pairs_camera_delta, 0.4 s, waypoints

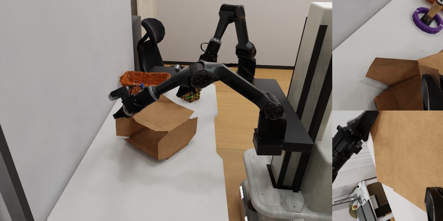R 60 -72 1230, -62 75 -23, 39 55 74, 0. L -162 2 1181, -21 11 97, 87 -44 23, 3. Camera 758, 0 -87 -49

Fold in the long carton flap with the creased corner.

R: position x=+15 y=+45 z=+43 rotation rx=+0.1 ry=+0.6 rz=-0.4 | L: position x=+0 y=+0 z=+0 grip=-3
